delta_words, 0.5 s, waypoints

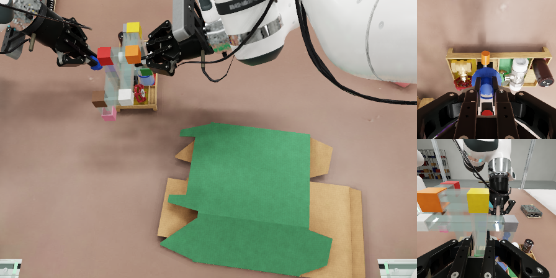R -152 627 469, -92 40 -3, -3 1 100, 24. L -287 703 520, 48 87 1, -2 0 100, 17. Camera 834, 1 92 40, 100 -1 0

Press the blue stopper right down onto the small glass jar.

R right 3 down 17 near 3 tipaway 1 cw 1 tipleft 2 close 24 L right 19 away 1 tipaway 0 close 17
